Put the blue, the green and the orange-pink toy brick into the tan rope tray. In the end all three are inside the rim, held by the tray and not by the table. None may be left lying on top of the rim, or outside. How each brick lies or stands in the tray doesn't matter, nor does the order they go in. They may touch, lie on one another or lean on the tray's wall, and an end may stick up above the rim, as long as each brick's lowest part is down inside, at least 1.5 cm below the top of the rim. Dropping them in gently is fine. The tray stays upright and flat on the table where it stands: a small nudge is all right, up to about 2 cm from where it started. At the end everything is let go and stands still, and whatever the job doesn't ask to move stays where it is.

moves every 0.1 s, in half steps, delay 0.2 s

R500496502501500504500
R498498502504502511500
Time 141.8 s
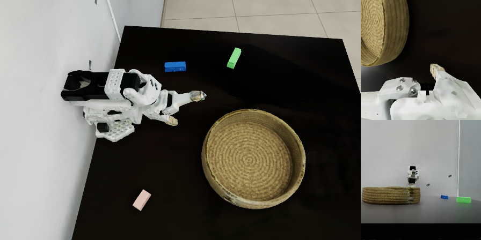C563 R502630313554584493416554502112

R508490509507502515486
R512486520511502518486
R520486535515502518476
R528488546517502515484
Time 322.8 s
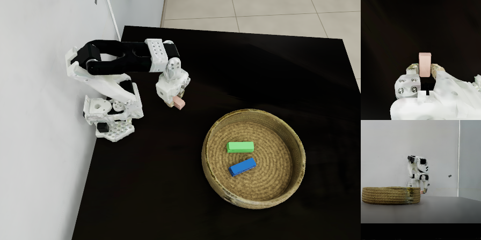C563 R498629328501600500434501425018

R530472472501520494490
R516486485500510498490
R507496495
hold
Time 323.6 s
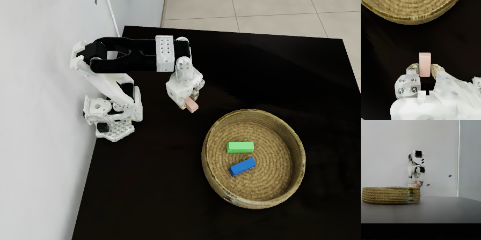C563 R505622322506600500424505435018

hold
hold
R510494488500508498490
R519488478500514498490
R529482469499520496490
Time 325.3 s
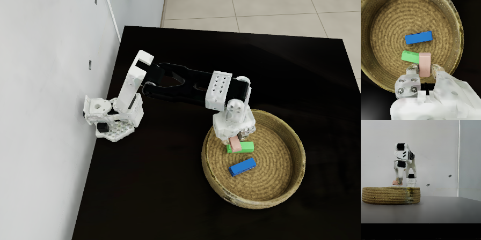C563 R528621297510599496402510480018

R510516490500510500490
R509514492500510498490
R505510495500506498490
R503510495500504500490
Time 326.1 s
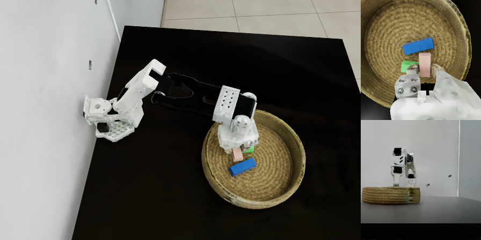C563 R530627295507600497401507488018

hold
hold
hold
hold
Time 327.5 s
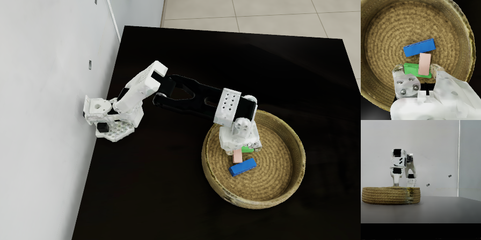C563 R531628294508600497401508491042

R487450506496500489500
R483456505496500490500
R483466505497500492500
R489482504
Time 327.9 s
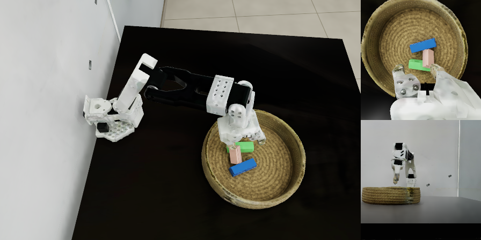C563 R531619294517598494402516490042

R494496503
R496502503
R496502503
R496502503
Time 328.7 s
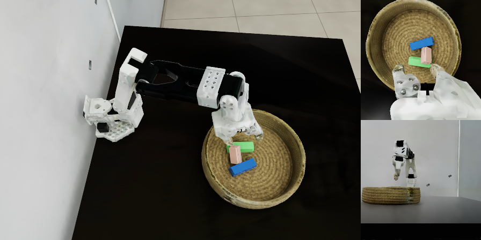C563 R529615295520598492402520491042

hold
hold
hold
hold
hold
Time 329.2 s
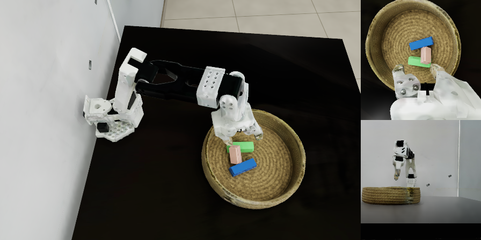C563 R528615295520598492402520491042

hold
hold
hold
hold
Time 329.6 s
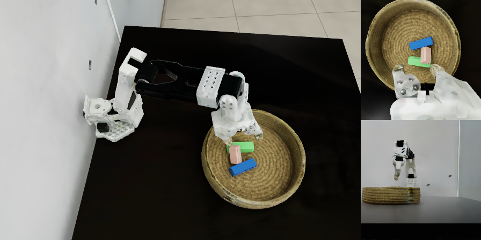C563 R528615295520598492402520491042

hold
hold
hold
hold
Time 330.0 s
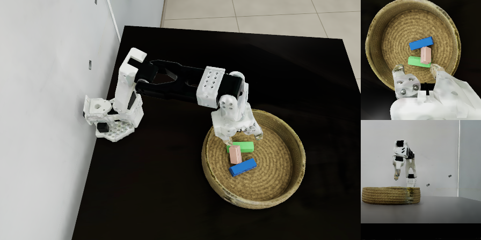C563 R528615295520598492402520491042

done
